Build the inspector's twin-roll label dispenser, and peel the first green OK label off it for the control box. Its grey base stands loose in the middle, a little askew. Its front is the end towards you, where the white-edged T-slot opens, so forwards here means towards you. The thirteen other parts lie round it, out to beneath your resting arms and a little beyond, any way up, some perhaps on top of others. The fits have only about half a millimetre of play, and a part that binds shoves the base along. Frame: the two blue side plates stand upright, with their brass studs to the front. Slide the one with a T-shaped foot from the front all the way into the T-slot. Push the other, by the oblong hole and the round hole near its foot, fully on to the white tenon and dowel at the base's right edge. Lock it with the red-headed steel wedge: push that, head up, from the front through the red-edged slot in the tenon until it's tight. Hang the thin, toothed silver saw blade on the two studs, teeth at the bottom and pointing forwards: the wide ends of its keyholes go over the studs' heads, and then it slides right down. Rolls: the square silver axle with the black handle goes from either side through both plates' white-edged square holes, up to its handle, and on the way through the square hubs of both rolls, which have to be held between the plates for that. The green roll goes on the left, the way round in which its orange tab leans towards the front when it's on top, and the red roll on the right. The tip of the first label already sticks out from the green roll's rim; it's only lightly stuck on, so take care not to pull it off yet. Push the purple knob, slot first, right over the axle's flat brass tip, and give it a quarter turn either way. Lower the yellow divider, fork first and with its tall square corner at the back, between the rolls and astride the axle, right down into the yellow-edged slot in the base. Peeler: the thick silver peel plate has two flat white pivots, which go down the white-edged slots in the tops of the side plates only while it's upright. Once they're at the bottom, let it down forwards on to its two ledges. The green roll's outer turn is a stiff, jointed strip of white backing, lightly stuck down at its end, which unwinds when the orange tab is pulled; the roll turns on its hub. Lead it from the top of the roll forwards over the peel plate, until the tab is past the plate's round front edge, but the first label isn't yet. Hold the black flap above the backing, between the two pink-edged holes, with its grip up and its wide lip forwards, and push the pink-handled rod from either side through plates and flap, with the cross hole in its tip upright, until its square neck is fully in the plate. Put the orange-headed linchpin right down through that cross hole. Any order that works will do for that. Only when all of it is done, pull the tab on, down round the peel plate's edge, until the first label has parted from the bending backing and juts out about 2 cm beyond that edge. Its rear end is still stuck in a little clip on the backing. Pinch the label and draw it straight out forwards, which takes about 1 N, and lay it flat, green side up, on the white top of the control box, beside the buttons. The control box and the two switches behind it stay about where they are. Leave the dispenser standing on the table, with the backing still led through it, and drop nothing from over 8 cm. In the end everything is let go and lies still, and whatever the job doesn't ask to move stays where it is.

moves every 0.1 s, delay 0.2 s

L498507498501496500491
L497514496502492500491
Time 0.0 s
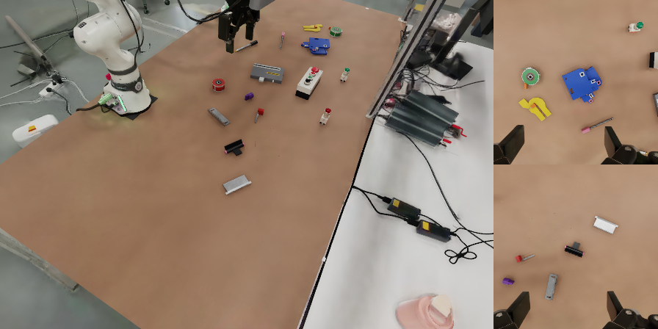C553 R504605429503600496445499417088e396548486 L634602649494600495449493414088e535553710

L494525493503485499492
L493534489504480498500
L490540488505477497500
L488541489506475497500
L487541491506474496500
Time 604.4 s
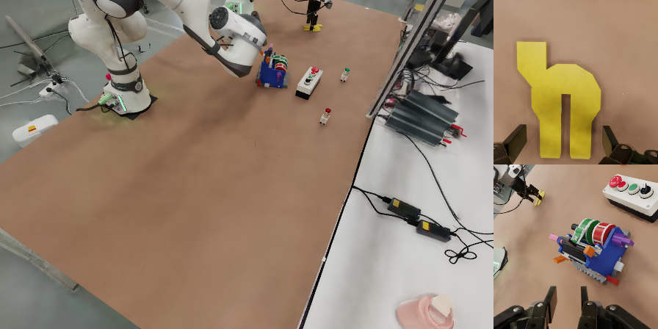C553 R518659524535566566538555425032e425570449 L615715694504600501512501401084e542558698

R493502497e496496502 L501502500
R494502497
R496501497e497497502
R497501498e497497502
R497501500e498498502
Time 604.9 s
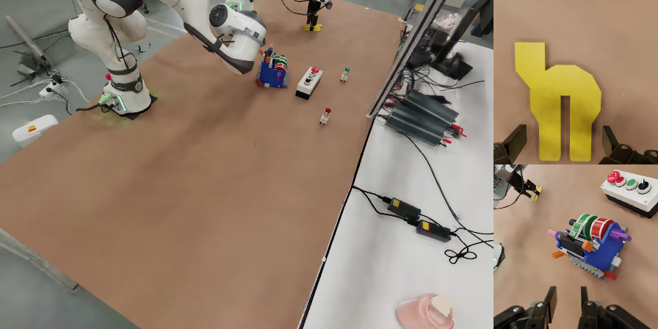C553 R516660523534568565537553424032e425569449 L615716694503600501511500401084e542559699

R498501501e499498503
R498501501
hold
Re499497504
Re499497504
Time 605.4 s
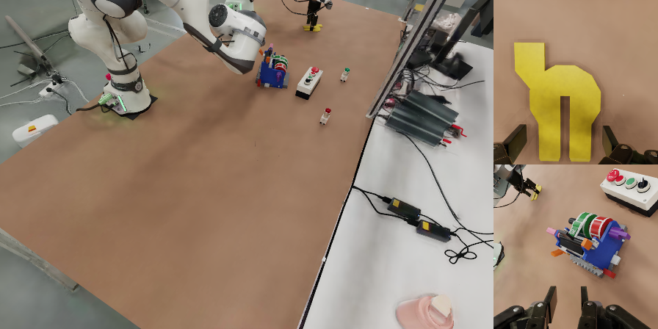C553 R515660523533568565537554424032e424569449 L615716694503600501511500401084e542559699

Re499496505
Re499496505
L499500500500500500460
L499500500500500500460
L499500500500500500460
L499500500500500500460
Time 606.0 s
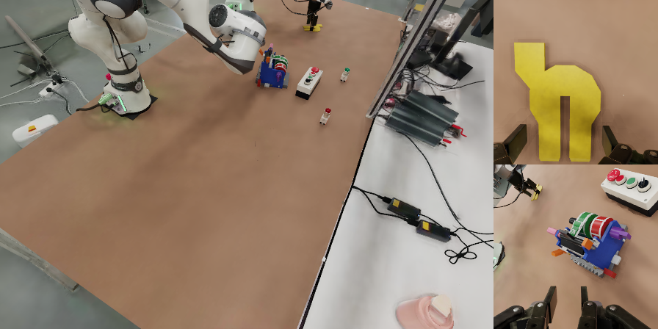C553 R515660523533568565537554424032e424570448 L615716694503600501511500401067e542559699

L498498500500500500460
L498498500500500500460
L498498500500500500460
L498498500
L498498500
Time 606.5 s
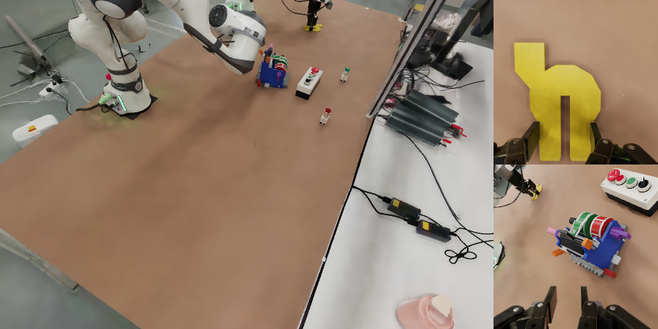C553 R515660523533568565537554424032e424570448 L615716694504600501511500401059e542559699

L498498500
L498498500
L498491501
L498483501
L497472501
L495462499
L492456497498499502490
L489455497496499502490
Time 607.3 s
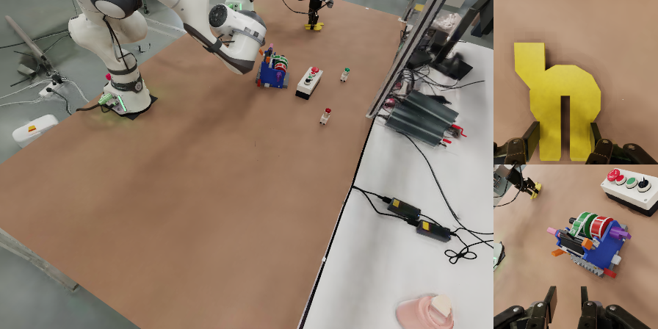C553 R515660523533568565537554424032e424570448 L617712695505600504510503401059e539557700

L487466497496499502490
L486478498496499502490
L487489499497500502490
L489494500
L492496501
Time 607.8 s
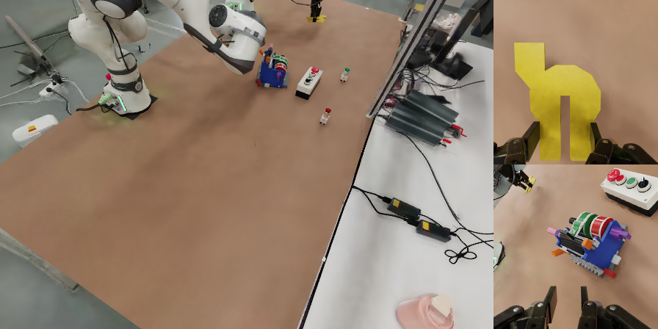C553 R515660523533568565537554424032e424570448 L617701694505600501511500401059e533552709

L494495500
L495495500
L496495499
L498496500
L499498501
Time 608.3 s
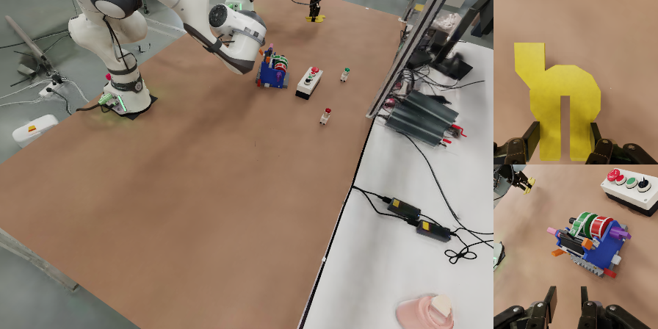C553 R515660523533568565537554424032e424570448 L615701694504600501510500401059e532551711

hold
hold
L501501502
L501501501
L501501501
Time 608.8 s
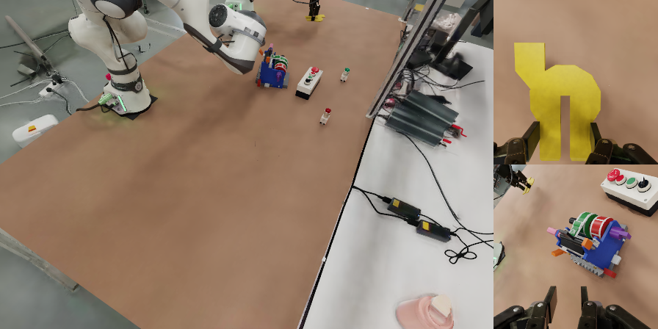C553 R515660523533568565537554424032e424570448 L614700694504600500511499401059e531551713

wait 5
R502500501500501499500e499500500
R507498501500502498500e500500500
R514496503501503497500e501500501
R522493504501505495500e503500503
R533488506502507494500e505500504
R543483507503509492500e508501506
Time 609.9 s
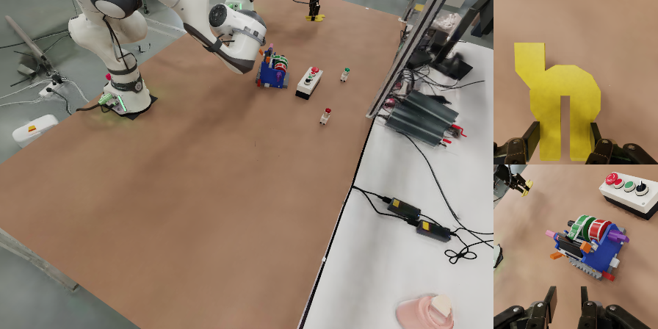C553 R518660523537568564536553423032e425570448 L614700694504600500511499401059e531551713

R553479508503510490500e510501508
R561477505501511488500e513501510
R568478500500513488500e515501512
R573476495499515488500e516501514
R577475489498516488500e516501515
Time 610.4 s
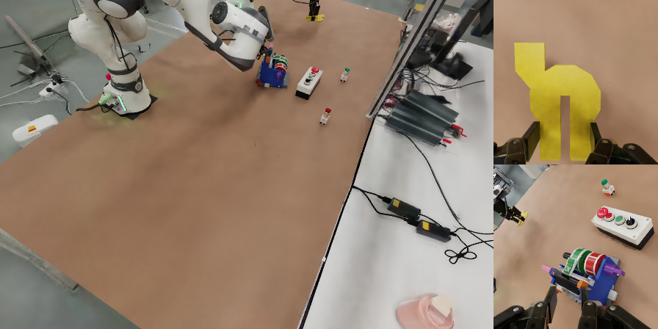C553 R535653525554560559530552420032e426570450 L614700694504600500511499401059e531551713

R579474482496518488500e516501517
R581474475494520489500e516500518
R580473469493521491500e516500520
R579473464492522493500e517500522
R574477458491523495500e516499523
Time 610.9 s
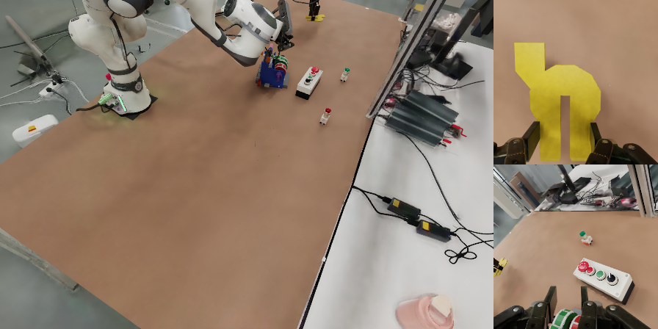C553 R564643519575552541515547413032e431571453 L614700694504600500511499401059e531551713

R567480452490524498500e515499524
R561480448490524500500e514498525
R554482446489524503500e513498526
R544486445489523506500e513498526
R535491447490522509500e513498527
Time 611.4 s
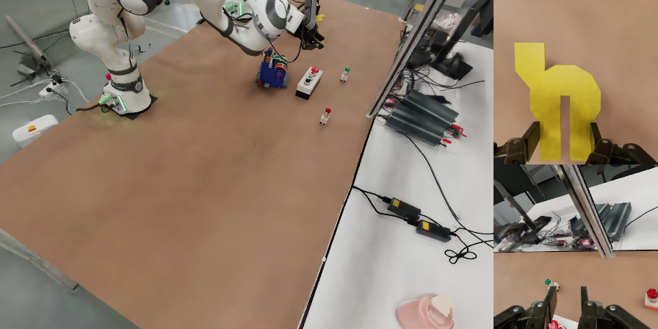C553 R589636502584553510486538409032e436571460 L614700694504600500511499401059e531551713

R525495451491520512500e512499527
R516500457493518515500e512500527 L502500500
R507504465495516518500e512500526 L502500500
R499508474497513520500e511501526 L502499499
R492510484499510522500e511501526 L502499499
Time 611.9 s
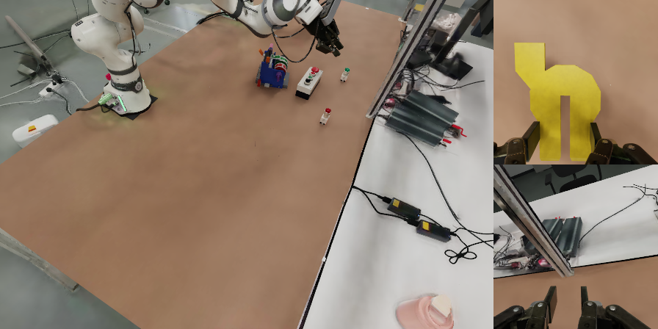C553 R598634484573566482456527415032e440571468 L614700694503600500511500401059e532551712

R486512495501507523500e510502526
R481513507504503524500e510502526
R477512519506499524500e509502525
R473510529509496524500e508502524
R471508539511493523500e507502524
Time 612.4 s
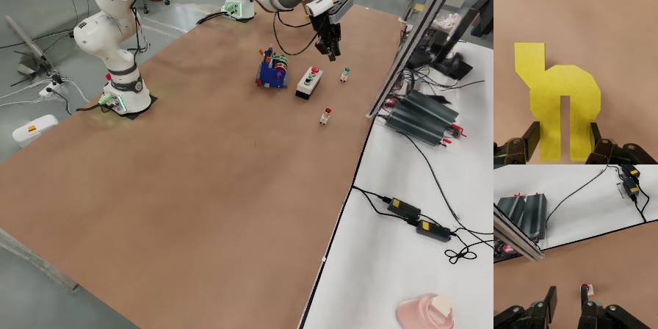C553 R591638484546586479439514422032e442570477 L615700694504600500510500401059e532551712

R469504547513489522500e507503523
R468500555514486520500e506503523
R468496560516484519500e506503522
R468492564517483517500e505503521
R469488566517481514500e505503520
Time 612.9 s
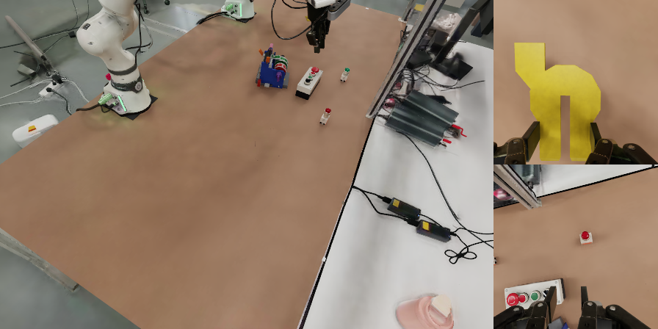C553 R578639501524597498443512419032e443570483 L615700694504600500511500401059e532551712

R470484566518480512500e504503518
R470482564518480510500e504503517
R471479561517480508500e503503516
R473478557516480507500e503503515
R476478552516481505500e503503514
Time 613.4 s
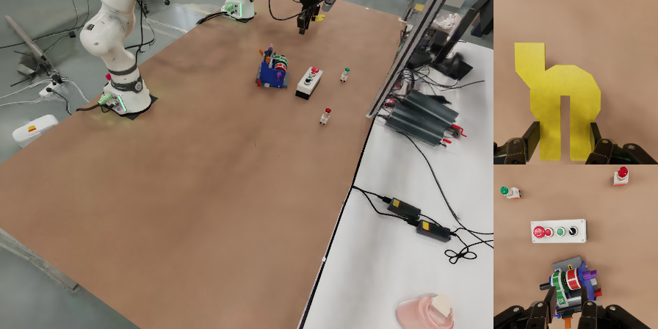C553 R563631528503597524459523412032e443570490 L615700694504600500511500401059e532551712

R479479546515483504500e503504512
R483481540513484502500e503503511
R486484533511486501500e503503509
R490487526509488500500e503503507
R494492518508491500500e503503506
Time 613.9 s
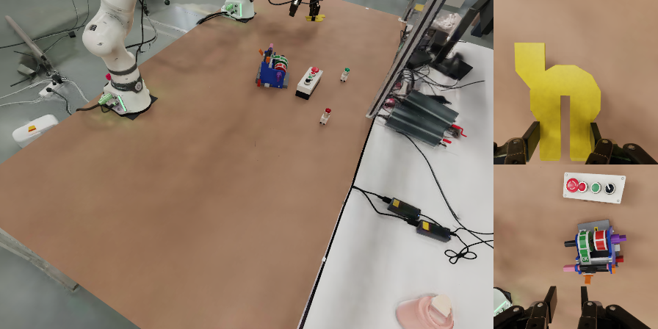C553 R555624543492593537470533411032e443570493 L615700694504600500511500401059e532551712

R498496511506493499500e503503505
R501499506504495499500
R502500505503495498500
R502500505503496498500
R502500505504496498500
